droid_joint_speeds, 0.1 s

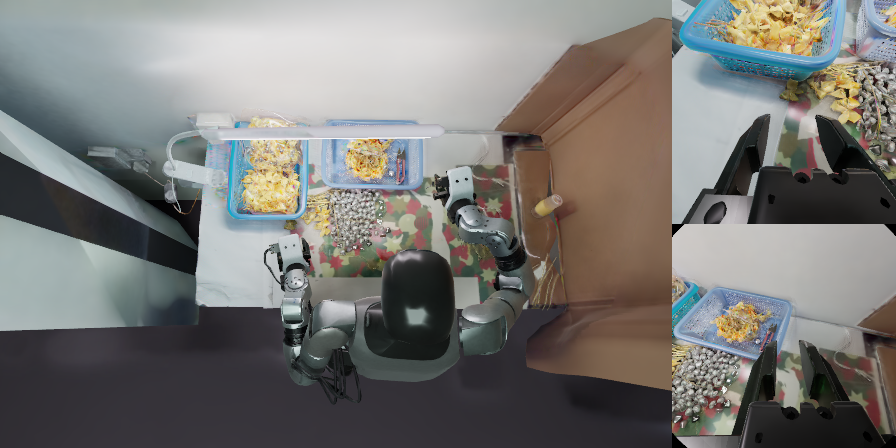R joints -49 -41 8 -25 91 64 -49, 353 -93 183, 82 26 -51, 30 -95 -1, 22. L joints 21 16 30 -54 -44 61 16, 186 262 55, 74 21 -64, 28 -96 0, 49. Camera 2 133 1129, 22 2 -98, 8 -100 0

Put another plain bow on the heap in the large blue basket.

[0.00, 0.00, 0.00, 0.00, 0.00, 0.00, 0.00, 0.74, -0.20, 0.07, -0.16, 0.30, 0.15, -0.11, -0.02, 0.40]
